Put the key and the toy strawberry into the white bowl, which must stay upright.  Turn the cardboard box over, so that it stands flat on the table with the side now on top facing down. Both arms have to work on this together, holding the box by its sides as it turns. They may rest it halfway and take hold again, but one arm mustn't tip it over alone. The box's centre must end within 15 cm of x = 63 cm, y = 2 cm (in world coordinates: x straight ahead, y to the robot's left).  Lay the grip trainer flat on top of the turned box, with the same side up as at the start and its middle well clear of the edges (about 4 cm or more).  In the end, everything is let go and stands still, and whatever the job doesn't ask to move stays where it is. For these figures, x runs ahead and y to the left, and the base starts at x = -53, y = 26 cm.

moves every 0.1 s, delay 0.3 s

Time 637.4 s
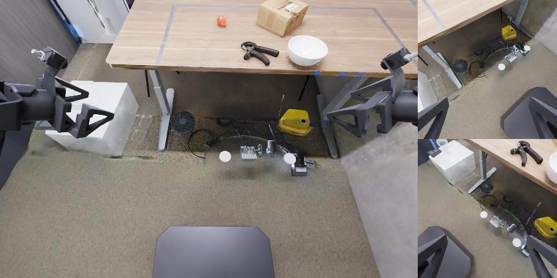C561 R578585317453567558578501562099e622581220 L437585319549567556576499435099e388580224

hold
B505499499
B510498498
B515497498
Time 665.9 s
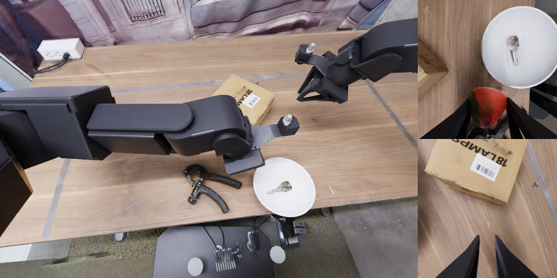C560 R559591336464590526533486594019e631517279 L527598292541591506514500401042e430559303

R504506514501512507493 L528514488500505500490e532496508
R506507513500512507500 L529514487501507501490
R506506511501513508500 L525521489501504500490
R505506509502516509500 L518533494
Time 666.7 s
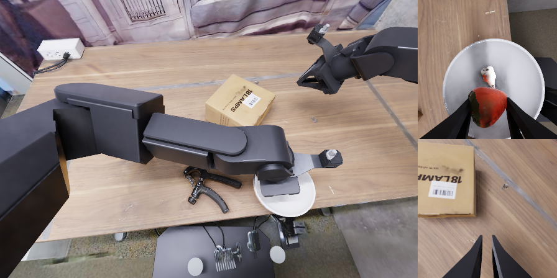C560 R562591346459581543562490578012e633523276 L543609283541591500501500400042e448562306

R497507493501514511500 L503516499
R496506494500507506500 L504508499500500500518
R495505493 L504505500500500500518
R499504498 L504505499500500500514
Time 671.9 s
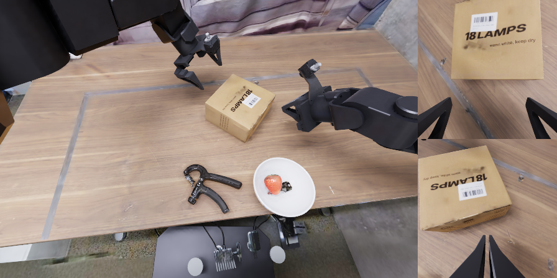C560 R549598330458571557580500560004e634536272 L503597360557581486443526422091e436526314

R495501499 L500496505
R495501499 L501495503
R497501499 L501495503
L501495503
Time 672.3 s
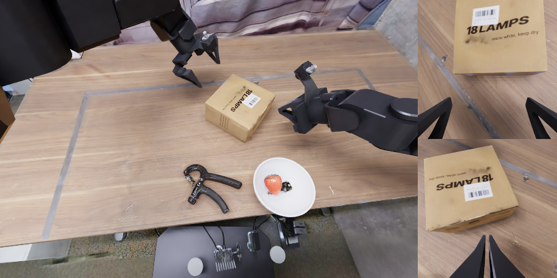C560 R548599330457571556580500560004e633537273 L502598362556581486443526422091e437525315

L501495503
L501497502
hold
hold
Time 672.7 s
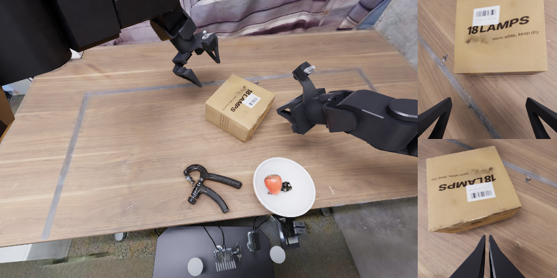C560 R547599329457571556579500561004e633537274 L502597362556582487443527422091e437524315

hold
R499512499 L502515498
R497524499 L502529495500501500500
R498535499498500498500 L502542490
R503524503 L499533489497500501500
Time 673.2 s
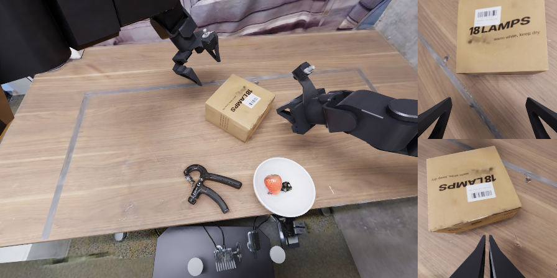C560 R547599329456570556579500561004e632538274 L502596363557581488443528423091e438525315

R502523509 L503529490
R498529512 L507529494
R499527508 L506523493
R496514509500501499500e492512504 L509519484497501501500
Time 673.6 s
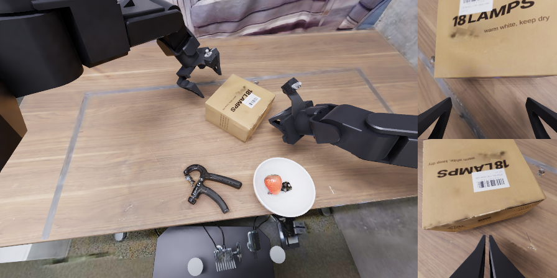C560 R544608329456570556578500562004e629543276 L504608360557581487443528423091e440531314

R494501516 L514509485498501499500
R487492517503500502500 L526501478497504495500
R485481517504499503500 L534499470496508494500
R493482515504500502500 L530499473496507494500
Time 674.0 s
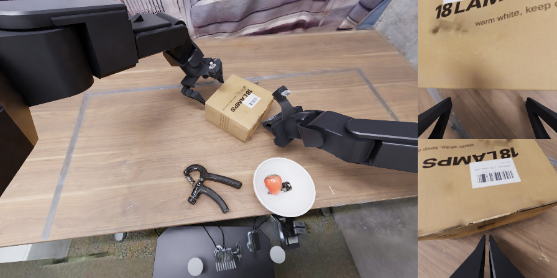C560 R541615330456571555578500563004e626547278 L506614359556582488443527423091e442535314

R489476517506500504500 L536497469495508493500e506513498
R486469520507499505500 L542495462494510492500
R485466519507499505500 L542491464495510491500
R486462520508499505500 L541487465496510490500
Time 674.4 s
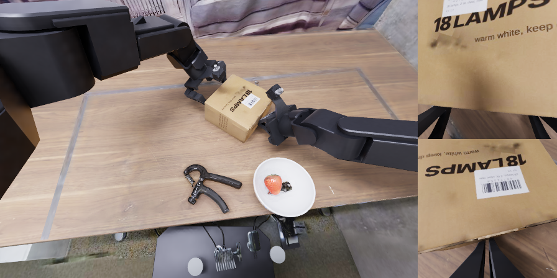C560 R538615331455571554577501563004e624549280 L508615357556582486442528424091e442535314

R486455520508499505500 L540480465500510487500
R486448521509499505500 L540474465503510485500
R487445520509498506500e504488501 L539471461506510482500
R489446517508497505500e506487499 L540471458508510481500
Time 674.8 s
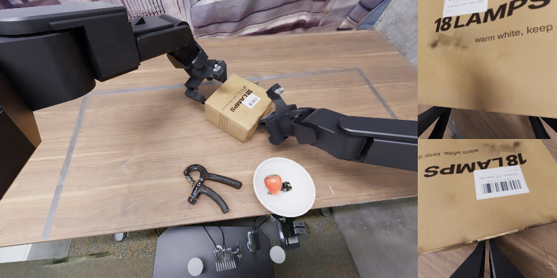C560 R538614331456572554578501563004e624548280 L509613357557581488442529424091e439536313

R493449516508497505500 L540471453508509479500
R495451516508497504500 L542470452510509479500
R497451519508497504500 L542468452511507479500
R496452520508497504500 L541467451512506480500
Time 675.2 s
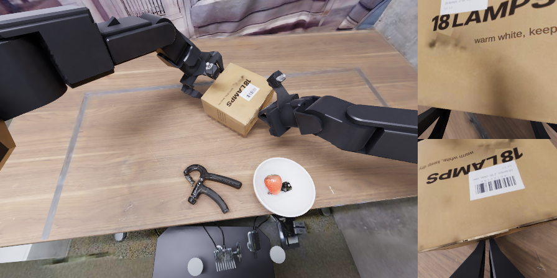C560 R536605332454571553576502564004e625546280 L507606358567574505450550430091e425539308

R497454520508494504500 L541468450512506481500
R495455519507490504500 L541470449513505481500
R498459523507490503500 L542471449514504481500
R497461525508490504500 L542472449513504482500
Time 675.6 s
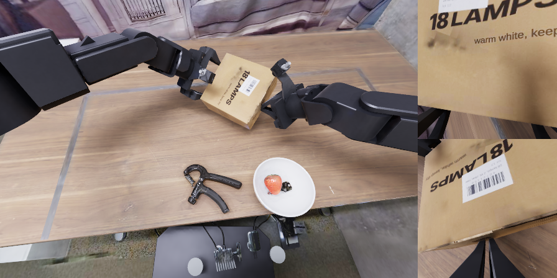C560 R536599333451571551573502568004e627542280 L506600358574563523462568437091e414544302

R494465522507489505500 L542474450513505484500
R494467522506488505500 L543476451514505485500
R492468523506487505500 L543479452512504485500
R489469523506487505500 L542481453513503486500
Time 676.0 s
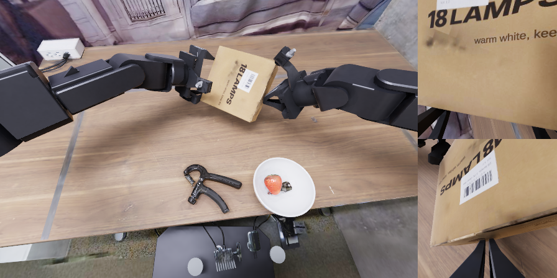C560 R537594335444571542562502579004e629536280 L504594357576544547480585452092e406553293

R486471522506487505500 L541483455514503487500e512536485
R482474522505485506500 L539487457513503488500
R477476522505484506500e482499521 L538490462513502490500
R476476523505485505500e480499523 L538490466514501491500
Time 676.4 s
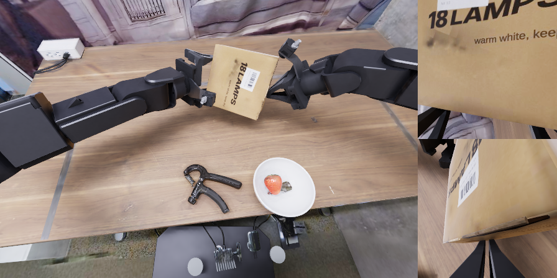C560 R539593338437571531547503588004e628533281 L504590355572523566493596473092e404561286

R473474523505485507500 L537491468514501492500
R471474522505485507500 L536493470514502493500
R469473522505485507500 L536493473516502495500
R467474520504484507500 L535495475516502497500
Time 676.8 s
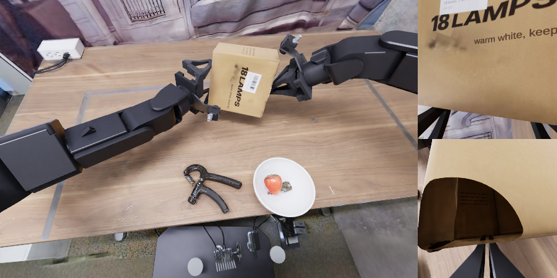C560 R541594343432571517529504596004e625532285 L503590352563504577498600497092e406570280

R467475518503485507500 L535498476515503499500
R465475517504485507500 L533499477515504501500
R464474515504486508500 L532500479515506503500
R464473515503488508500 L531501480515507505500
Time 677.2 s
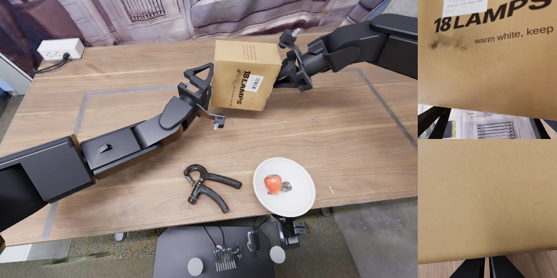C560 R542595348430571505512504599004e618532292 L503588351556483581495597523092e410576278

R466471514503490508500 L529501482513508506500
R466469514505492508500 L526501485511508505500e513506504
R466468511505493508500 L524500487509507505500e511505504
R467470507504494508500 L521499491509508506500
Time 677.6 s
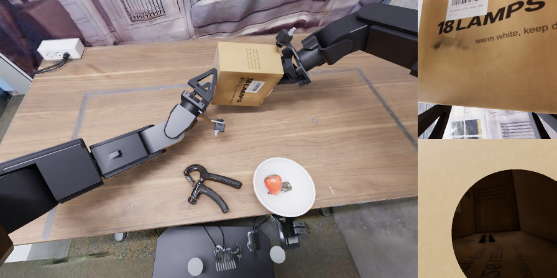C560 R542597352431572496499505600004e610532298 L504588349557469576486588546092e412578278

R468471505503494508500 L519496492512509509500
R468472503503493508500 L515496496513510511500
R467473502503494507500 L513497495512511512500
R465473501503494507500 L510499495512510513500
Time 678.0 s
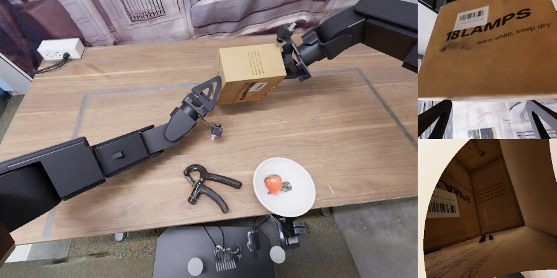C560 R543596356431572496498504600004e607531301 L506589347566465566479576562092e413577280

R465473499503493508500 L510499494512509513500
R465474498503493508500 L510500495506506508500
R465474498502493508500 L509499495501503503500
R465474497502493508500 L509500494
